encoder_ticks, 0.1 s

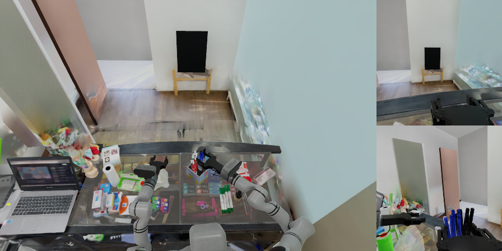R joints 32 88 -103 -111 -134 -32 198, 488 -5 213, 70 70 -15, 70 -71 -6, 52. L joints -22 -122 68 122 157 69 -174, 524 224 153, 94 -15 -29, -15 -99 2, 62. Camera -98 77 1091, 68 -1 -73, -1 -100 0
2414,3054,871,781,520,1685,4297,52,1796,655,2819,3432,3834,2829,70,62

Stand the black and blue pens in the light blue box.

2397,3076,844,805,507,1720,4273,11,1796,655,2819,3432,3834,2829,70,62
